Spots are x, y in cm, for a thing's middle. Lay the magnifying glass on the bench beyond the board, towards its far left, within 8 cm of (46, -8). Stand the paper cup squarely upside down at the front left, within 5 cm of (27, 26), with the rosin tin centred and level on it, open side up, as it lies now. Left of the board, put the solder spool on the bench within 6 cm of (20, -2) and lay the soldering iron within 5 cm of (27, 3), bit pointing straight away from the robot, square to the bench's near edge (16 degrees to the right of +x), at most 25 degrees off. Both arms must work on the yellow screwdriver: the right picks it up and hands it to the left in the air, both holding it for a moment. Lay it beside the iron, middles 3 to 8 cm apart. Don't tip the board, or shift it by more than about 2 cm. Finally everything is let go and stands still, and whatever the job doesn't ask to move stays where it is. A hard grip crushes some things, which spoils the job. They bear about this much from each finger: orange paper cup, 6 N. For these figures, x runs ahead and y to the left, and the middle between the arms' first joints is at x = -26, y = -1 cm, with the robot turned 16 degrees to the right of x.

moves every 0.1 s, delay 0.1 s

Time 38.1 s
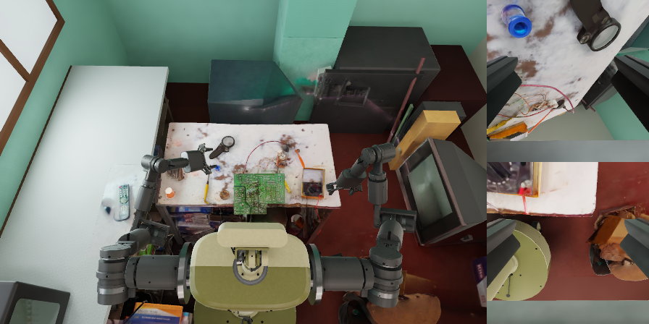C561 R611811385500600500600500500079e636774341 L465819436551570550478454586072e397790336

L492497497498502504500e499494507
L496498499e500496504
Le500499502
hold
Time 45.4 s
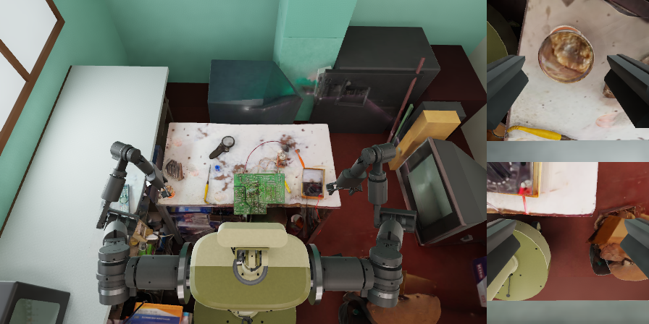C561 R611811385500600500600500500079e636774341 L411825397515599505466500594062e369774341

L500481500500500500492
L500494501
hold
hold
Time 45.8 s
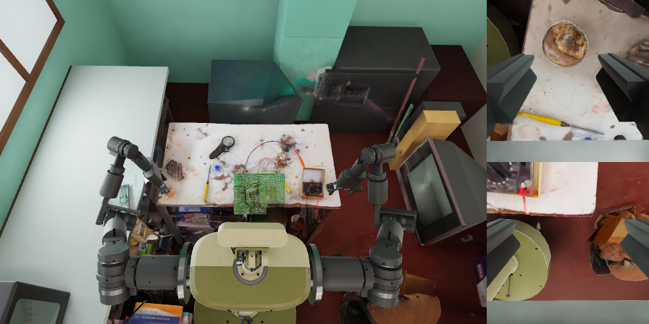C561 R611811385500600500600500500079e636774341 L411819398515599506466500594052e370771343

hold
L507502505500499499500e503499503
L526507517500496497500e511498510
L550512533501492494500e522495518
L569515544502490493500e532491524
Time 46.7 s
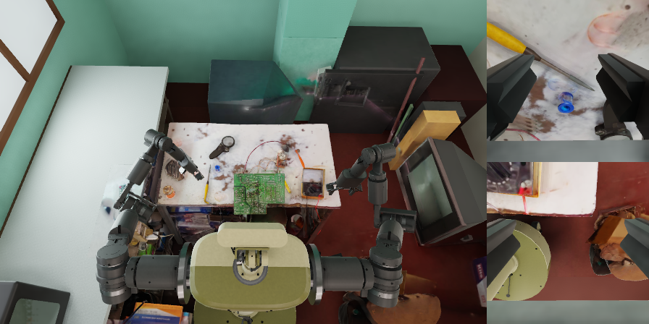C561 R611811385500600500600500500079e636774341 L455830424526595515443503582052e389764357

L548506530505492498500e531483515
L529502518503495499500e518489508
L510500507e507496503
L502499502
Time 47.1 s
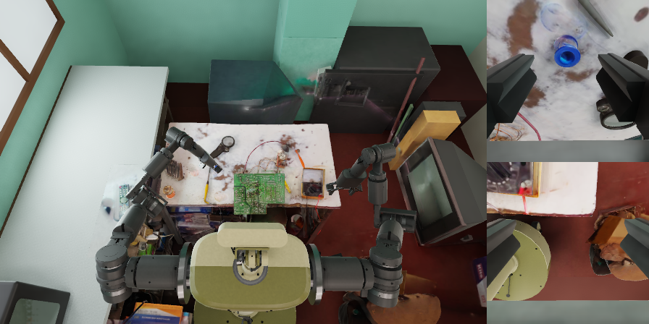C561 R611811385500600500600500500079e636774341 L468831432526594521436500577052e399759362

hold
hold
hold
L502502501501500499491
L503505503501500499491
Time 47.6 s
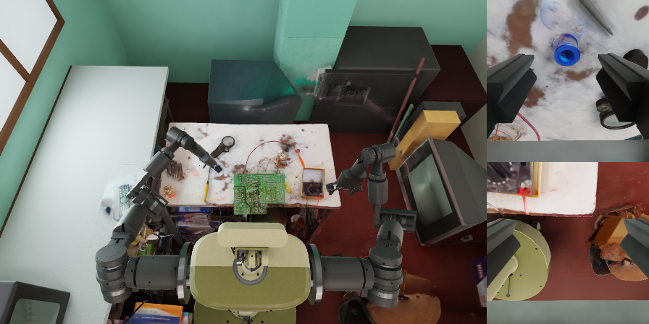C561 R611811385500600500600500500079e636774341 L469831433526594522436500577051e400759362

L502510502500500500492
L501513501
L500514500
L500514499
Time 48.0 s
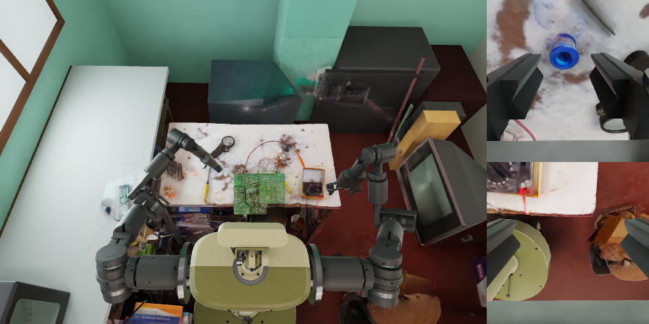C561 R611811385500600500600500500079e636774341 L469836433526594522436500577041e401761361

L500512499
L500507500
L500504500
L500502500500500500460
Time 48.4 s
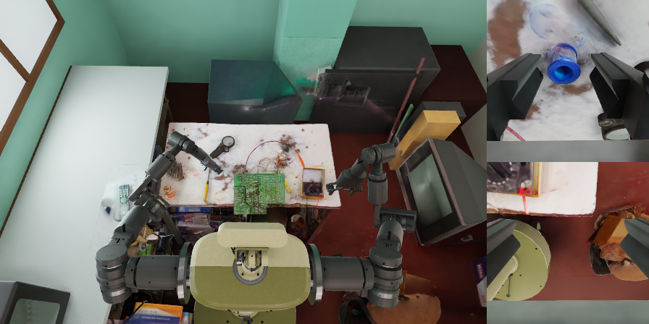C561 R611811385500600500600500500079e636774341 L469839433526594522436500577041e401762361

L500501500500500500460
L500500500500500500470
L500500500500500500478
L500500500500500500478
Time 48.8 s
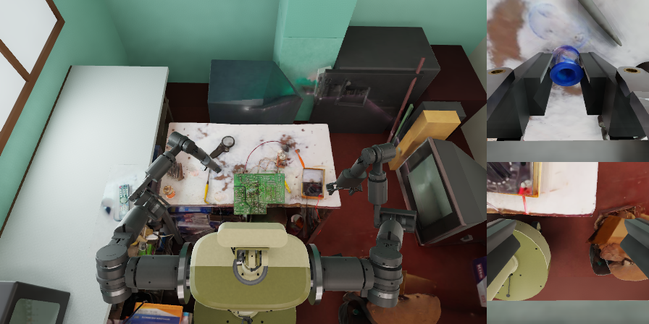C561 R611811385500600500600500500079e636774341 L469839433526594522436500577022e401762361

L500500500500500500478
L500489500
L500478500
L501473500
L500473500
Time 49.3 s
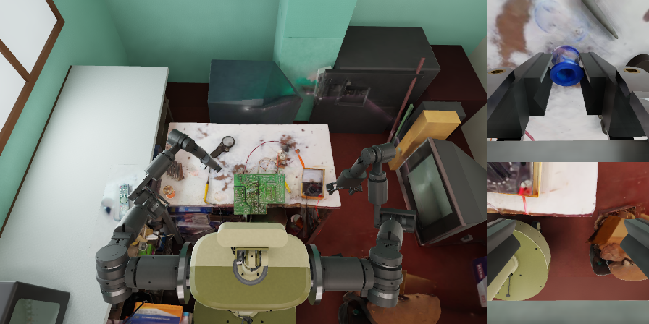C561 R611811385500600500600500500079e636774341 L469833433526594522436500577022e401760362

L500484501
L500495501
hold
hold
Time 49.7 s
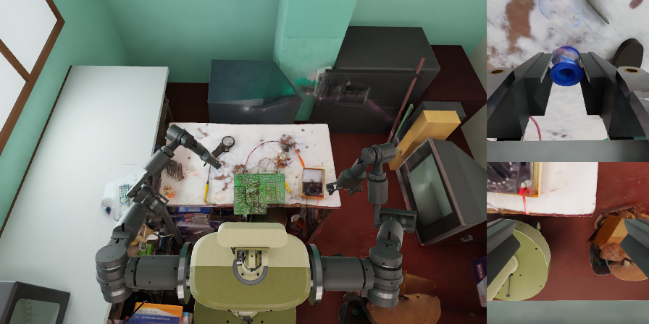C561 R611811385500600500600500500079e636774341 L469828433526594523436499577022e400758362

hold
L501500497e498502499
L503503488501500501490e495507496
L506506475e490513493
L508511462501500502490e487517490
L510513452e486519488
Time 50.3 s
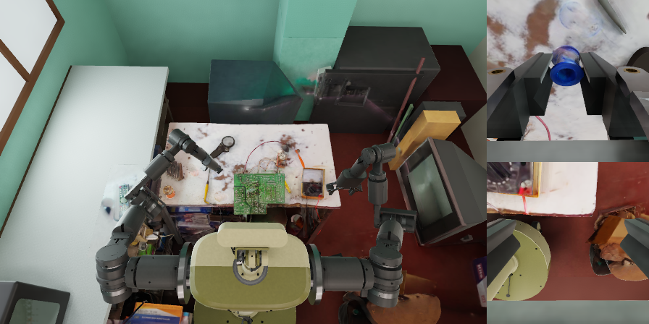C561 R611811385500600500600500500079e636774341 L472830424525594524435498576022e397762360

L512513445e486520487
L511511444499501499490e487518487
L508509451498501499490e489514489
L504506469e494508493
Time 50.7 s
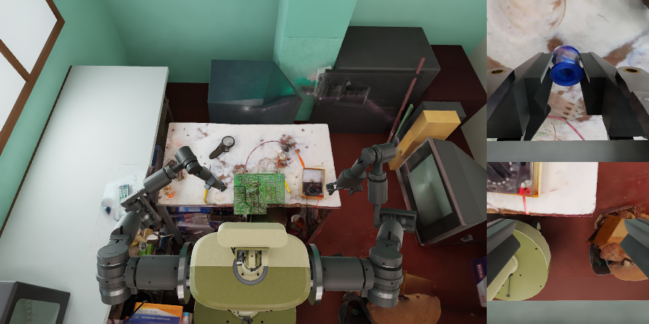C561 R611811385500600500600500500079e636774341 L476835401526594523436499577022e392769356

L501502488e497503497
hold
hold
hold
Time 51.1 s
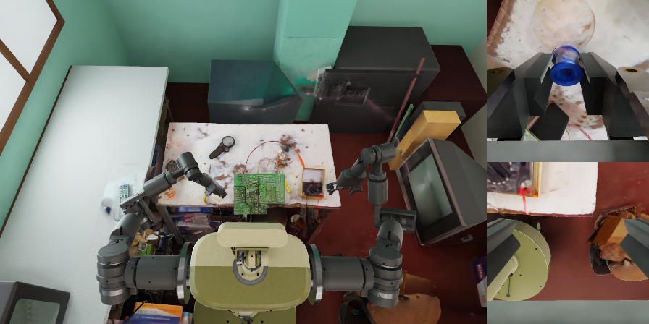C561 R611811385500600500600500500079e636774341 L476835398526594522436499577022e391771354

hold
L500506500500501499490
L500512500
L500511500
L500506500e505511493
L500504500e505512493
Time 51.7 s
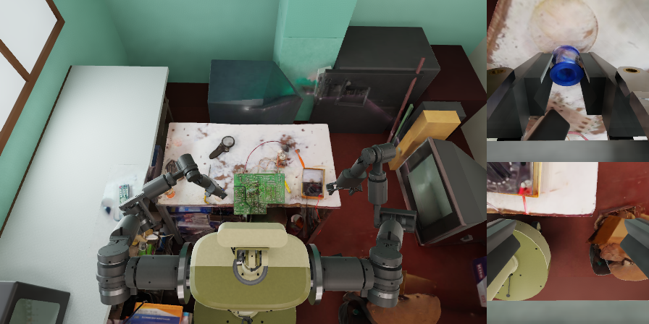C561 R611811385500600500600500500079e636774341 L476839399526594522436499577022e391772353

L501503499499500500522
L501501499499500500522
L500500500500500500520
L500500500500500500506
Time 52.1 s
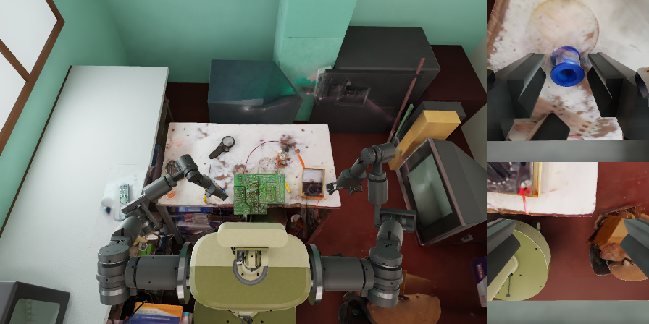C561 R611811385500600500600500500079e636774341 L476840398526594522437500577042e392774352

hold
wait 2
L499483500
L500466500
L501453501
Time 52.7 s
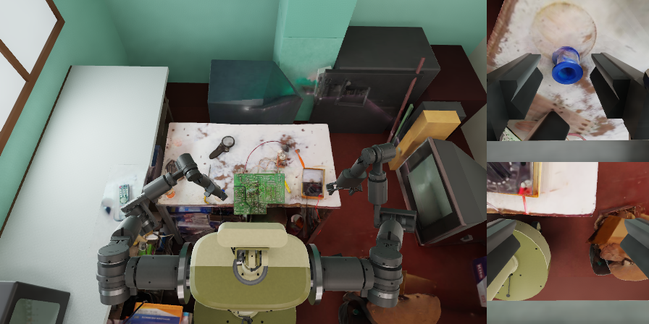C561 R611811385500600500600500500079e636774341 L476833398526594521436500577042e392771354

L500448501
L500446501
L500446501e509477514
L500446501e510475514
